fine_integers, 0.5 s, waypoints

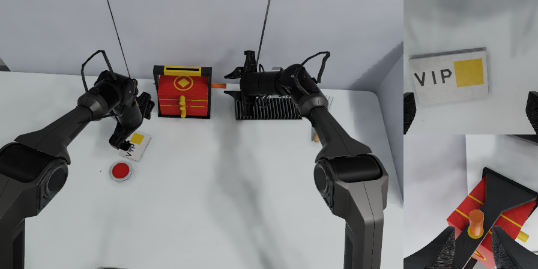R 576 -86 121, 45 63 -64, -81 0 -58, 33. L 454 162 56, 10 -1 -100, 92 -39 9, 99. Camera 11 -37 827, 50 2 -87, 5 -100 0
57574,-8628,12108,-17695,14054,523,3340,45413,16164,5633,25700,16960,1162,9881

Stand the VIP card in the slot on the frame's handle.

57552,-8605,12095,-17694,14054,522,3368,44518,17679,4404,25252,18574,22,9948
